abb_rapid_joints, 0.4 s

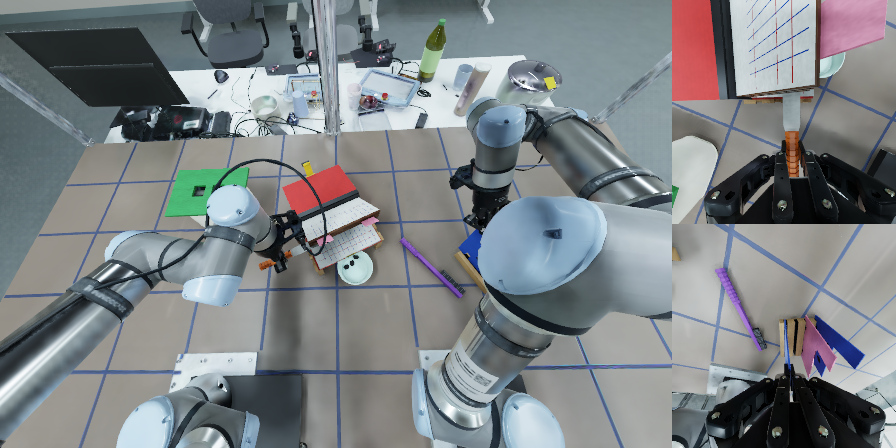R joints 78 -57 77 88 110 145, 424 -421 203, -38 -26 -89, 45 -89 7, 3. L joints -103 -85 -121 -63 89 54, 376 148 173, 1 -2 -100, -91 -41 0, 21. Camera 181 -34 810, 42 3 -91, -2 -100 -5
T_ROB_R: MoveAbsJ [77.8,-57.4,76.5,88.4,109.8,145.3], vmax, fine, tool0;
T_ROB_R: g_MoveTo 3.3;
T_ROB_L: MoveAbsJ [-102.9,-85.1,-121.4,-62.7,88.9,53.6], vmax, fine, tool0;
T_ROB_L: g_MoveTo 20.5;

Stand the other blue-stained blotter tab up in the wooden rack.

T_ROB_R: MoveAbsJ [77.9,-57.1,77.0,87.6,109.9,145.2], vmax, fine, tool0;
T_ROB_R: g_MoveTo 0.0;
T_ROB_L: g_MoveTo 0.0;
